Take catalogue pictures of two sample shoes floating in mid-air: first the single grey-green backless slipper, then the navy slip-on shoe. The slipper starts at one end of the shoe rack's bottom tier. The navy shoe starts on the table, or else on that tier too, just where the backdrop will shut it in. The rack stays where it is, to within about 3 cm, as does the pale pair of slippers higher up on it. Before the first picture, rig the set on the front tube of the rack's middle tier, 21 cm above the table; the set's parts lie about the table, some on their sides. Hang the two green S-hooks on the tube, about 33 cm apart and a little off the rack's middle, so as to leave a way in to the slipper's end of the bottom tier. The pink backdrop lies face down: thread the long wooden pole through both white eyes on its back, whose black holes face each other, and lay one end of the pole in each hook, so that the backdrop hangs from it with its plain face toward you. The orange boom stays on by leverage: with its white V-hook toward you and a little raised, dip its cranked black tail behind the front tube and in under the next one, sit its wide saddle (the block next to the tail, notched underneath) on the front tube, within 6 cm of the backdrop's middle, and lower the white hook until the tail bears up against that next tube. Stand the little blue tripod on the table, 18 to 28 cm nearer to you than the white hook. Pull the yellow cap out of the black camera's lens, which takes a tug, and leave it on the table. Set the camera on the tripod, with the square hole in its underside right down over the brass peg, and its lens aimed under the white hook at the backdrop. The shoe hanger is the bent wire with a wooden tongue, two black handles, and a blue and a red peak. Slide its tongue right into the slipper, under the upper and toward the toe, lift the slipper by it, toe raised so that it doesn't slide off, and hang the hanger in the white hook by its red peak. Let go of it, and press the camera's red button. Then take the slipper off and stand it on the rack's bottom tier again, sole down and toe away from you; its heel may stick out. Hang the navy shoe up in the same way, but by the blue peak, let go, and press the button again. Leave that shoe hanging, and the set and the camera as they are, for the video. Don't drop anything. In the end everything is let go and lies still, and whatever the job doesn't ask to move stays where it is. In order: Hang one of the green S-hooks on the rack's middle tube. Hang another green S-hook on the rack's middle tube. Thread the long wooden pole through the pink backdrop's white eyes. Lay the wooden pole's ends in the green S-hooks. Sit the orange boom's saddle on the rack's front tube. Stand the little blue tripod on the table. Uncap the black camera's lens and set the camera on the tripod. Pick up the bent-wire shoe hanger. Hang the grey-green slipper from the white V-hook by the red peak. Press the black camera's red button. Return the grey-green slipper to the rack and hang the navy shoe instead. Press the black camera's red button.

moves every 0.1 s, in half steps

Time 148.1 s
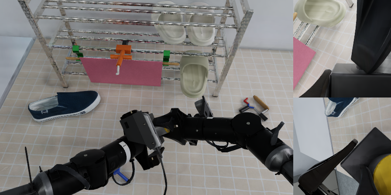C554 R506637323418549529547587484046 L504642323556555563540549422100

L498504504
L496502502
L496502502
L496502502
L496502502
L496502502
hold
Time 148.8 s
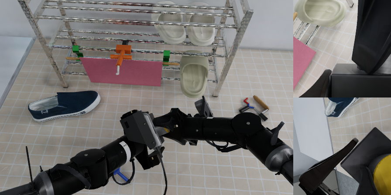C554 R506637323418549529547587484046 L504642323555554563540549422100

hold
L498502500500500500460
L500502500500500500460
L502502496500500500460
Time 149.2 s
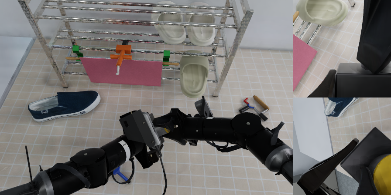C554 R506637323418550529547587484046 L504642324555554563540549423091

L502502496500500500460
L502502496500500500460
L502502496
L502502496
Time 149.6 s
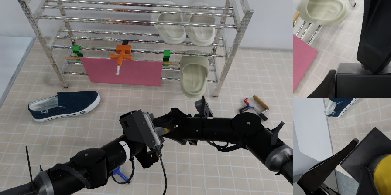C554 R507637323418550529547587484046 L504642324555554564541550423091

L502502496
L500502498
hold
hold
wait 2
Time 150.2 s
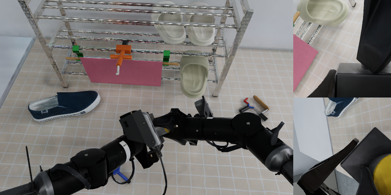C554 R506637323418550529547587485046 L504642324555554564541550423091

R500500500500500500514
R500500500500500500513
R500500500500500500511
R502504500
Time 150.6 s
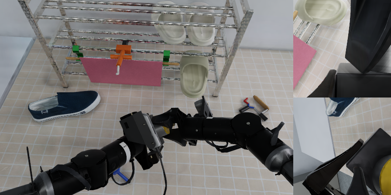C554 R506637323418549529546587483058 L504643323555555563540549423091

R502504500 L500496502
R500504500
hold
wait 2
R510500501
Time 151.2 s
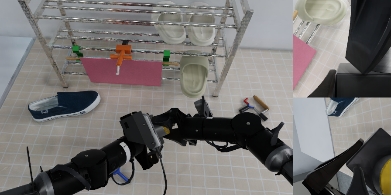C554 R506637323418549529546587484058 L504643323555555563540549423091

R518496502500496500500
R524492504
R524492504498496498500
R522494504
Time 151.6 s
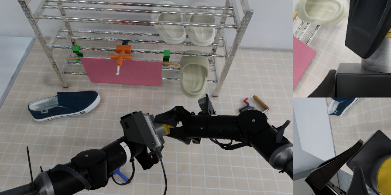C554 R509635323417548527546587485059 L504643323555554563540549423091

R521496504
R521496504496498498500
R520496502
R520498502
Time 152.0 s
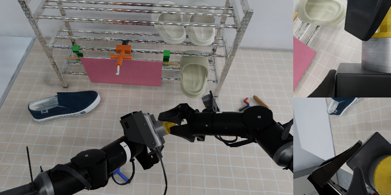C554 R511634324417549526546587485059 L504642323555554563540549423091

R514502501
R510504499
R506508497
R504514496494498497500 L502492502
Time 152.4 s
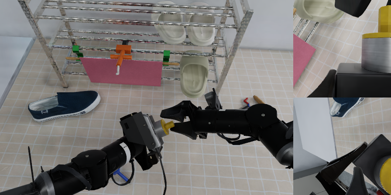C554 R512632325417548527546588487059 L503644323554555563540550423091

R503516494494498497500 L504490502
R503518494494498497500 L504492502
R504518496494498497500 L502492502
R504516496 L502492502
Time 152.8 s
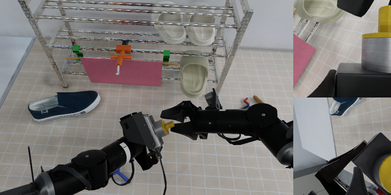C554 R513632324417548526546588486059 L503644323554555563540550423091

R502514498 L502492500
R502512500 L502494500
R502510500 L502494500
R500506500 L502494500
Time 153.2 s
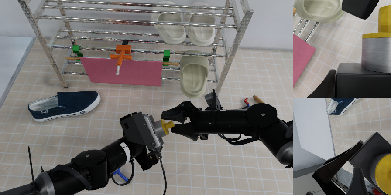C554 R513633324417549526547587485059 L503644323554555563540549423091

L502494500
L502494500
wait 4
R500506498
R500510496
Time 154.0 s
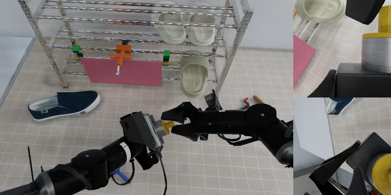C554 R513634324417550525547587484059 L504643324554555563540549423091

R498514496498498500500
R498512498
R498506500
hold
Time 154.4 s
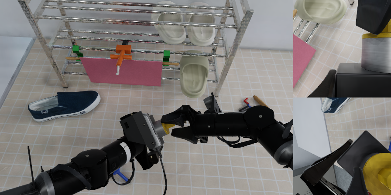C554 R513636323417551524548586483059 L504643324554555563540549423091

R496496500
R496494502
R496494502
R498496502
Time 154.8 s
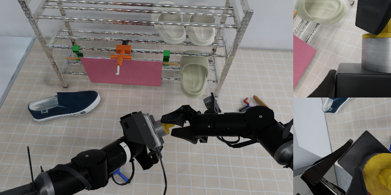C554 R513636323417550524548586484059 L504643324554555563540549423091

hold
hold
hold
R500500500500500498460
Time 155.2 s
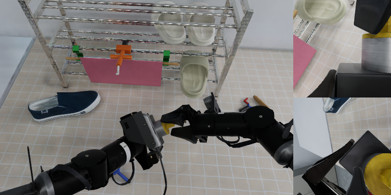C554 R513636323417550524547587484059 L504643324555555563540549423091

R500500500500500498460
R500500500500500500460
R502500502500500500475
R502502500500500498485
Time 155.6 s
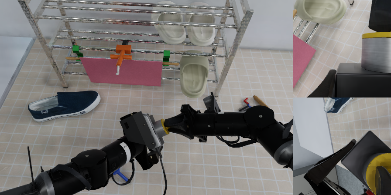C554 R513636324416549524547587484016 L504643323554555563540549423091

R500502500500500498486
R500502500500500498486
hold
hold
hold
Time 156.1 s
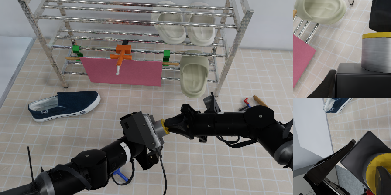C554 R513636323417550524547587483016 L504643323554555563540549423091

hold
R508498503 L496502500
R515494505 L492504499
R522490504 L490506499
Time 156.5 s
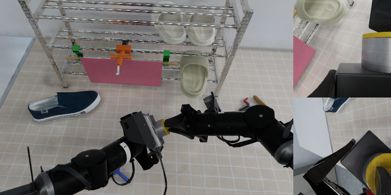C554 R513635323417550523547587484016 L504643323555555563540549422091

R527488507 L488508497
R531488509 L486510497
R531488513 L480514500
R528492513 L478516502499496506490
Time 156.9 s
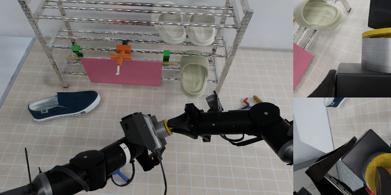C554 R515634322415549519547587484016 L505642322559553562539549422091

R530492517504506498490 L474520505499494506490
R532492521504508498490 L473522507497494508490
R536490522504508498490 L471524507497492506490
R534492521504508498490 L473520507497492508490
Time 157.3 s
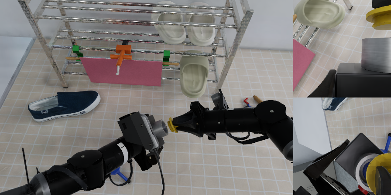C554 R519634324417551521548586483016 L503642323557553562540549422091

R515490511 L480518504497494506490
R505488506 L486518499499496506490
R502488504 L488518499498496504490
R502488502 L490516501
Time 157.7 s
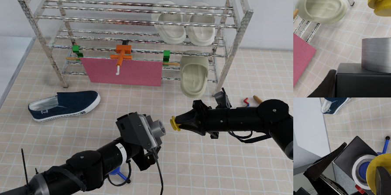C554 R520634325417552523549586483016 L502643323556554563541549423091

R500490502 L494510501
R500490502 L498506500
R500492500 L498504500
R500494500
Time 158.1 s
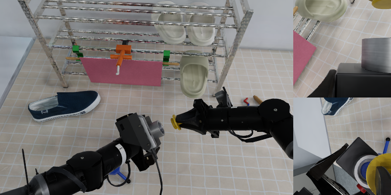C554 R520633325417551523549586483016 L501644323555555563541549423091

R498494498
R498496498
R498496498
hold
hold
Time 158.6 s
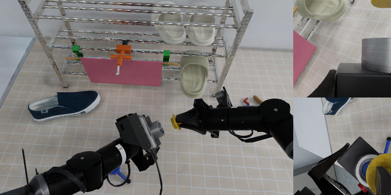C554 R520633325417551523548586483016 L501644323555555563540549423091

hold
R500508496506496495490 L494504499496494500490
R499516492511492491490 L489506495490488499490
R498540482522480480490 L475516489479472496490
R499564472533470468490 L462520482469456493490
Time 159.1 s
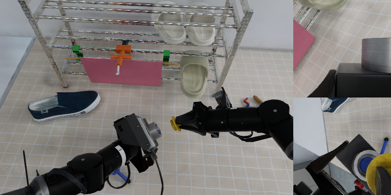C554 R520634325417551522550586489016 L499646322550558564545546423091

R502588462544458459490 L447524477459440490490
R506600457551450452490 L439528474453430489490
R509602455555444450490 L435528471448424487490
R513600452555438450490 L434528469448422487490
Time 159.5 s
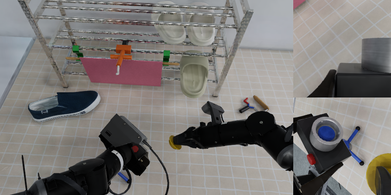C554 R520647317425564516566571525016 L489652319529572563572527436091

R517594450553434452490 L436528466448422487490
R521590450554432454490 L438532466447424489490
R523586447552430458490 L443534470451430491490
R525584449550426461490 L447538471455436493490
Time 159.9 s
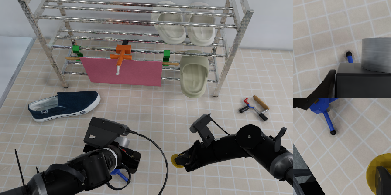C554 R523662307437577508559540571016 L476656313507588547596506473091

R527580449546424461490 L462540478465452496490
R529578449544422463490 L474542483474464497490
R529574451541426468490 L489540491484480498490
R528568455537428470490 L495540494490490499490
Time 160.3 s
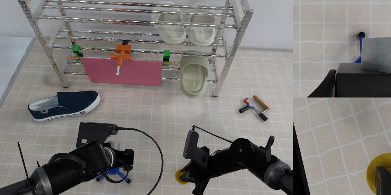C554 R526673299448586503527513595016 L472661310502593537600502492091

R523564467528444477490 L500532496494498501490
R520562478520460484490 L502522498
R513556487513478489490 L504514500
R509552491505488491490 L504512498
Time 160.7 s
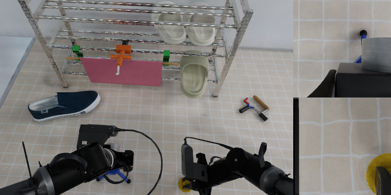C554 R529681296454589503507500600016 L472663310502593536600501493091

R506542495502496496490 L502512498
R504534498 L502512498
R504526496 L502510498
R503520494 L500508498
